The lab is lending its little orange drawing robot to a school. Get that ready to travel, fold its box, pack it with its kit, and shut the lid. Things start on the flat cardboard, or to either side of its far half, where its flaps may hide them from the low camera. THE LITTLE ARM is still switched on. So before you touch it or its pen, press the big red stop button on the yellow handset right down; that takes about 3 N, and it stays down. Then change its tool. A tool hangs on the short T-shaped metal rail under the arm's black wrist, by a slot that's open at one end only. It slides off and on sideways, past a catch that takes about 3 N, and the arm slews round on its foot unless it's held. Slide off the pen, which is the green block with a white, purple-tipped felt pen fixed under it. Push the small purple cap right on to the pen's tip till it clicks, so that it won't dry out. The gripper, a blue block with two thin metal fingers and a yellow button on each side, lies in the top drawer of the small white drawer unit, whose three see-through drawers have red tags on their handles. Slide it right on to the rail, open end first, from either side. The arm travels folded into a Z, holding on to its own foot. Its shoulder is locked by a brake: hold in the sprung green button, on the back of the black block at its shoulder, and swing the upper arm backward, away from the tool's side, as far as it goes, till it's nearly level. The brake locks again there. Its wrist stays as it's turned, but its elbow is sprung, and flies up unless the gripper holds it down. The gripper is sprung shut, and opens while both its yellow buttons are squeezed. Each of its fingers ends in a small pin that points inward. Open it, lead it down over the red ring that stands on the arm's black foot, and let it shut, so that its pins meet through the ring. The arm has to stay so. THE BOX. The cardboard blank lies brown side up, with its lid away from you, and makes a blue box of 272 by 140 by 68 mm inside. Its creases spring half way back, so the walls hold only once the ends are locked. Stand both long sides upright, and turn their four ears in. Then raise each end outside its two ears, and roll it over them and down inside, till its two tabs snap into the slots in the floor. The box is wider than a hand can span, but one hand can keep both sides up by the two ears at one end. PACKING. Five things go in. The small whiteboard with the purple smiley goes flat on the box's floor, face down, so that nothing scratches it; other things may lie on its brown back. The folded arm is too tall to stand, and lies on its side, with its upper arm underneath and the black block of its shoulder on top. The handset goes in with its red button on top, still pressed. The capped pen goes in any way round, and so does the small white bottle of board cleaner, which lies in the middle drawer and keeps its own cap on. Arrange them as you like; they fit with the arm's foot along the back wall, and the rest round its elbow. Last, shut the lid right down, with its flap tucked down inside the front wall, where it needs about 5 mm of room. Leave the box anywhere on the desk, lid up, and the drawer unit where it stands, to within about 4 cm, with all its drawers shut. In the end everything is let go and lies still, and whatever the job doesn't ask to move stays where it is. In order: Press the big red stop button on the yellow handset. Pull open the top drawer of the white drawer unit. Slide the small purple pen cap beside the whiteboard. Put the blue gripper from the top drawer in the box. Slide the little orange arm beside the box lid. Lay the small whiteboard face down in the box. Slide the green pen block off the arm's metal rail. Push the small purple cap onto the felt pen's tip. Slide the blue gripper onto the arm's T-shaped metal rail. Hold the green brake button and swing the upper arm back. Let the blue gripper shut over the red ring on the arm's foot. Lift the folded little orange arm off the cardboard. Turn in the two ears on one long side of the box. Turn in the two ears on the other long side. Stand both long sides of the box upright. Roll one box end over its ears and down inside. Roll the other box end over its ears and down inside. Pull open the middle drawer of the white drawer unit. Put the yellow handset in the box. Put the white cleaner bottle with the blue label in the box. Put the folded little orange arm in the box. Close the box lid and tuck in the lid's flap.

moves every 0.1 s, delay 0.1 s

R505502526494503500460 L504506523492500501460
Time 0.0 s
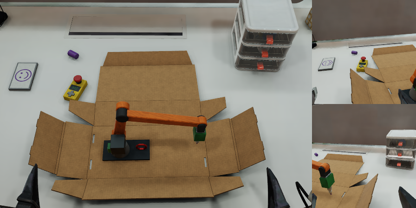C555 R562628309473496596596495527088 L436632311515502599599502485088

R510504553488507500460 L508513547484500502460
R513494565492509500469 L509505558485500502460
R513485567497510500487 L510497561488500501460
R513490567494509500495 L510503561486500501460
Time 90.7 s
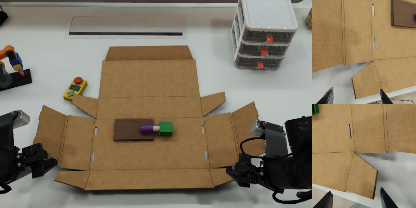C555 R544661316453582532587550502051 L446654317542583538589455500050

R499509508502502499500 L520531507499501497500
R502502505502502498500 L511516510
R503504502 L503505505
R503504501
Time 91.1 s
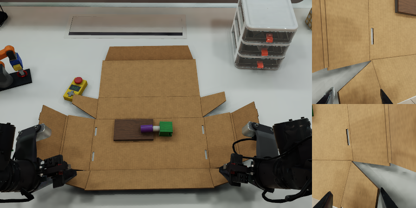C555 R542664318453582533587550501051 L452664317546582535587451499050

R503504501
R502503501
R501502500
R501501500
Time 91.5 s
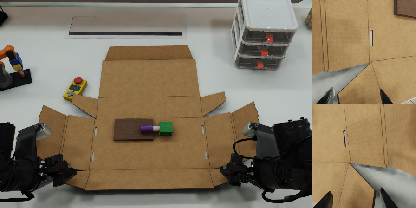C555 R543665319454582534587548501051 L452664318546582535587451499050

hold
hold
R493493503500500497500 L508493502499500503500
R485485507500500494500 L516486506499500506500
R480482510500500489500 L520483510500499512500
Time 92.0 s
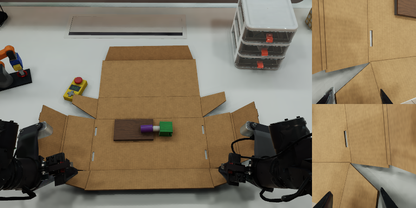C555 R541663319457583534589546501051 L454662318543583535589454500050

R480485510499501485500 L519486509499498515500
R479489507498502483500 L521489507499498517500
R479492505498502482500 L522492505499498517500
R490486502499502489500 L510486503499498511500
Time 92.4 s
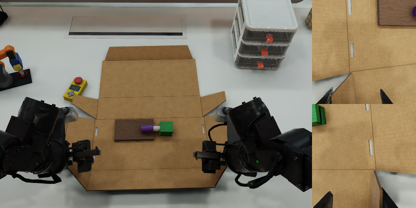C555 R532658323473590534596528502051 L463657322527590535596472499050

R502478500500502495500 L497479501500498504500
R508472500 L491474500
R508471499 L492472499
R513485518497499503500 L488486518497501497500
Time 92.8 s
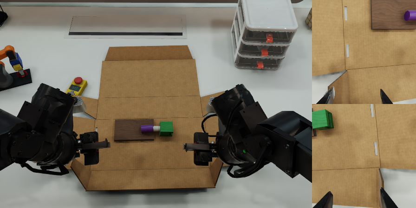C555 R531650324479592534598522500051 L464649323521591535597477500050

R518499538495498506500 L483500537493503494500
R520508549494497508500 L481508547491504493500
R516507548495495509500 L484507545492506491500
R514505547495494509500 L485506545493506491500
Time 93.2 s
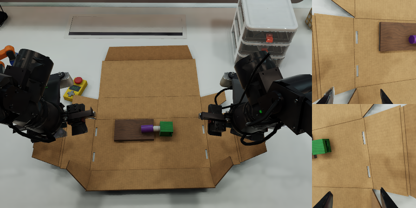C555 R538649340473592529596529498051 L457648338528592527596471502050

R515505547495495509500 L485506545492506491500
R515505546494495509500 L485506544492506490500
R515505545494495510500 L484506542491506490500
R513510542494495510500 L487511538492505490500
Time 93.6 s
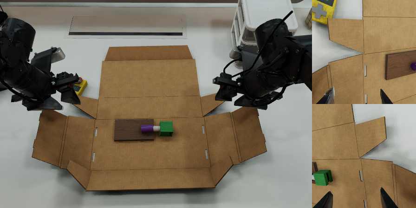C555 R544652360462590522592540499051 L450651358539591517592460501050

R511514539494496509500 L491516534492505491500
R501525522496497506500 L501526518494504494500
R491534506497497503500 L509534503497502496500
R482532503499497502500 L515531500
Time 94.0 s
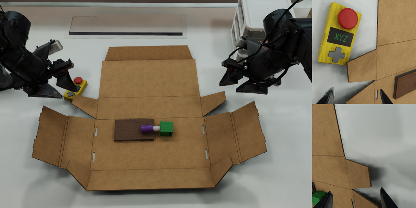C555 R548661374454587516588547498051 L447660369546588508588453502050

R480528506 L519527504
R480506504503501499500 L521505505503500501500
R480487502504502495500 L521488503504498505500
R479476503507503489500 L520478503506497511500
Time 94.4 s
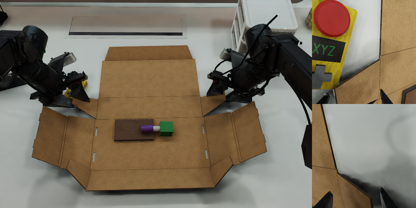C555 R541671374455588515589545499051 L453669370545589508589454501050

R479472503509503485500 L520475503508496515500
R476477503509503484500 L523480503509496516500
R475481502508503484500 L525484502509497516500
R488477501505503490500 L513478502506498510500
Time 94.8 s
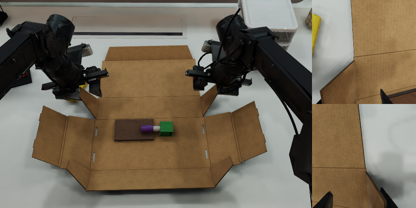C555 R532664375473593525596527501051 L462663370527595517596473500050

R500472500502502496500 L500471502503498504500
R509470500 L490468502
R510470499 L489470500
R506483497 L495483497
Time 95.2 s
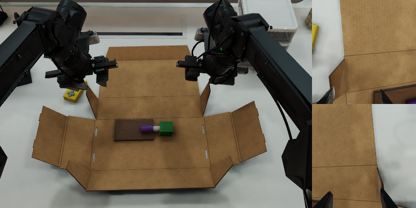C555 R530653377479593530598522501051 L464652371521595522598478500050

R503496495 L497497496
R501501496 L498502497
R500500498
R500500498
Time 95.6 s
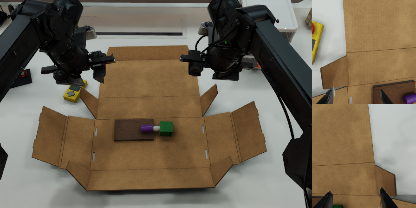C555 R531651376480593529598521500051 L464650371521595521598478501050

hold
hold
hold
hold
